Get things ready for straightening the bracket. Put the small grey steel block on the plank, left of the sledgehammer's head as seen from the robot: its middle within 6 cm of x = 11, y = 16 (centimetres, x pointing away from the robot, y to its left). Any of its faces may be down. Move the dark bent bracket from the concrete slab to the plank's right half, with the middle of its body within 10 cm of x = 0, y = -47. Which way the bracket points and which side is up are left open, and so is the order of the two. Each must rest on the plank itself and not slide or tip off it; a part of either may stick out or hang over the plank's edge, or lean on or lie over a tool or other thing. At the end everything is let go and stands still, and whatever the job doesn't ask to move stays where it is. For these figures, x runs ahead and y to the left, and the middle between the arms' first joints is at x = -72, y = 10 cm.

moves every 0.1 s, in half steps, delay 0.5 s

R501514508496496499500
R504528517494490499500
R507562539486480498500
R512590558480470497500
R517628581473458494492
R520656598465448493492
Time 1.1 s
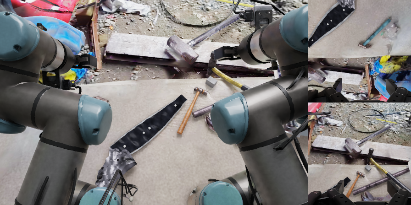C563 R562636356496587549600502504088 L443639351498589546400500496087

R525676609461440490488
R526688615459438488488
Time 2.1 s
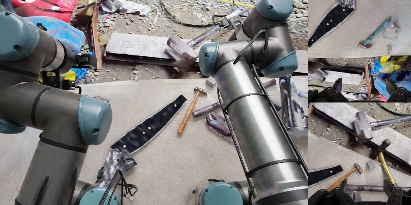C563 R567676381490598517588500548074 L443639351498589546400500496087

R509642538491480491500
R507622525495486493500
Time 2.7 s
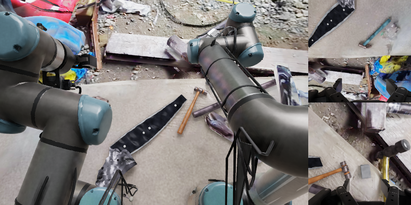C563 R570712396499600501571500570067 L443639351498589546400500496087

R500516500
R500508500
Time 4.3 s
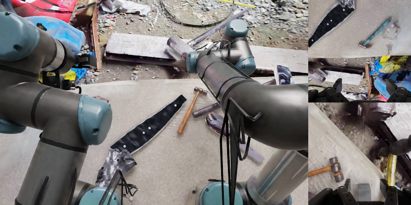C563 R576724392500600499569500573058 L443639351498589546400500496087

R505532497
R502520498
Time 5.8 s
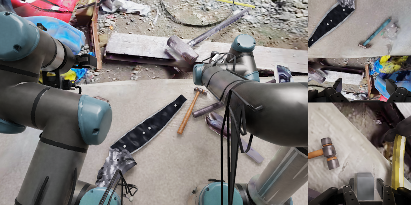C563 R582734387500600500569500573040 L443639351498589546400500496087

R457376534
R425362558
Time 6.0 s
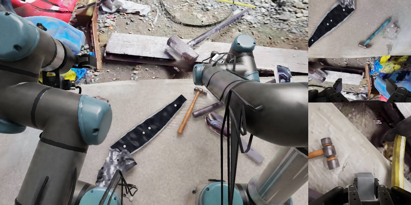C563 R582734386500600500569500573033 L443639351498589546400500496087

R389376585
R362394606
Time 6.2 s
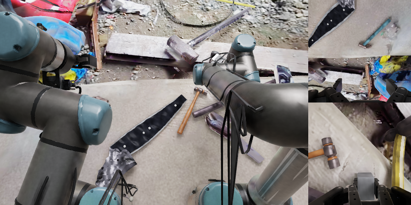C563 R582732386500600500569500573033 L443639351498589546400500496087

R342420619
R330444627
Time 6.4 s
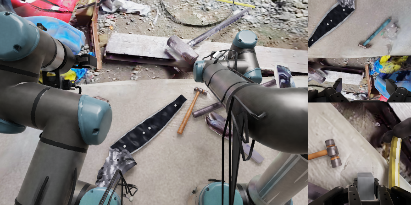C563 R580724388500600500569500573033 L443639351498589546400500496087

R324464633
R319476636
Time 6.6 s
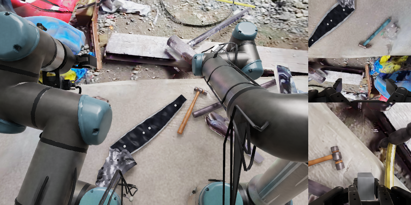C563 R576718391500600500569500573033 L443639351498589546400500496087

R317486636
R317492638
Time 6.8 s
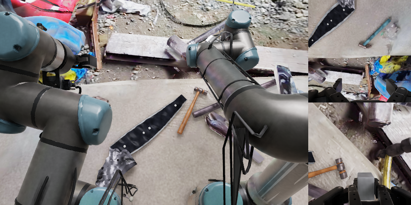C563 R565711400500600500569500573033 L443639351498589546400500496087

R315496637
R315498637
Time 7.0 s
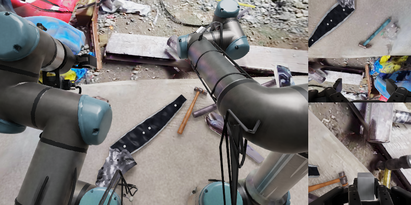C563 R557709406500600500569500573033 L443639351498589546400500496087

R315502637
R317506636
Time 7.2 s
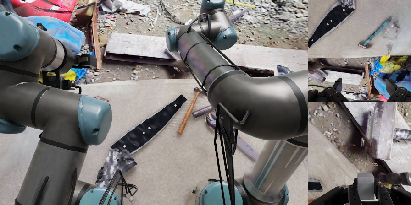C563 R544707416500600500569500573033 L443639351498589546400500496087

R317516636
R319524634
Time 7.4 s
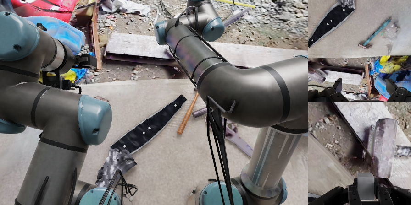C563 R536707422500600500569500573033 L443639351498589546400500496087

R331540625
R340554619
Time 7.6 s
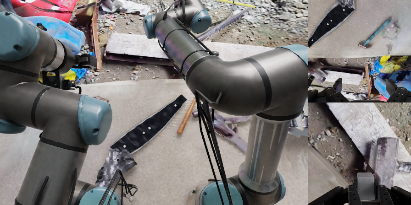C563 R525707431500600500569500573033 L443639351498589546400500496087

R363572600
R383588584
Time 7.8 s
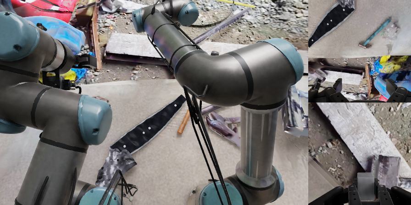C563 R512708441500600500569500573033 L443639351498589546400500496087

R415598561
R440604542
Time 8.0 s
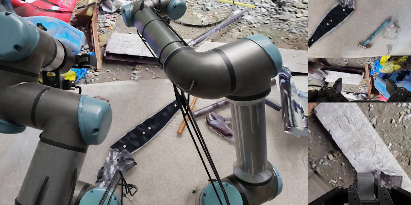C563 R504709447500600500569500573033 L443639351498589546400500496087

R462598525
R478588515
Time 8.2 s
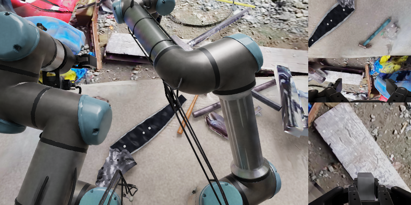C563 R492714456500600500569500573033 L443639351498589546400500496087

R487572506
R492556503
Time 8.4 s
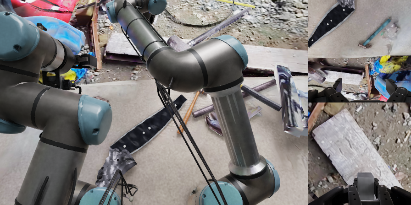C563 R488718459500600500569500573033 L443639351498589546400500496087

R496538499
R496524499
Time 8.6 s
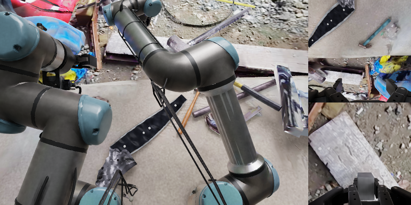C563 R485725462501600500569500573033 L443639351498589546400500496087

R498512500500500500540
R498506500500500500540
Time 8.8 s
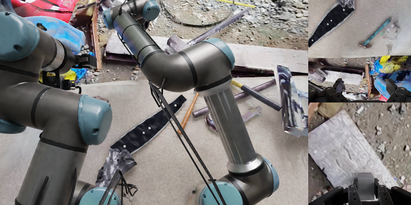C563 R484730462500600500569500573033 L443639351498589546400500496087

R498504500500500500540
R498502500500500500540
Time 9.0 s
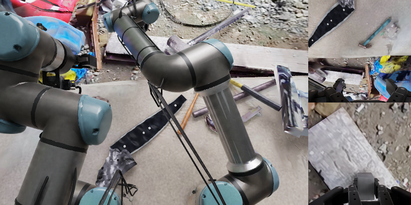C563 R483733462500600500569500573033 L443639351498589546400500496087

R498502500500500500540
R498502500500500500537
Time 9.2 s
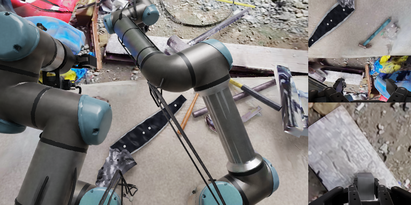C563 R483734462500600500569500573033 L443639351498589546400500496087

R498500498500500500522
R498500500500500500514
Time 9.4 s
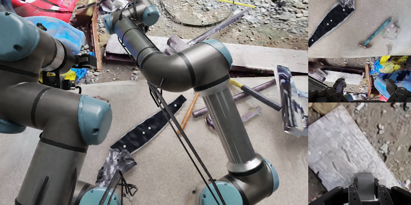C563 R483734463500600500569500573036 L443639351498589546400500496087

R498500498500500500513
R500498500500500500505
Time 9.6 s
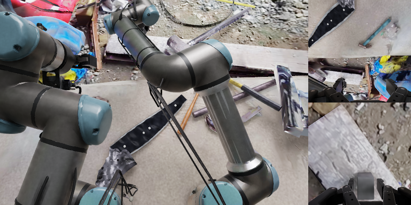C563 R483734463500600500569500573065 L443639351498589546400500496087

hold
hold
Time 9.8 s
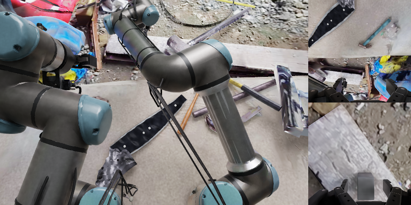C563 R483735463500600500569500573074 L443639351498589546400500496087

R500482500
R500466500
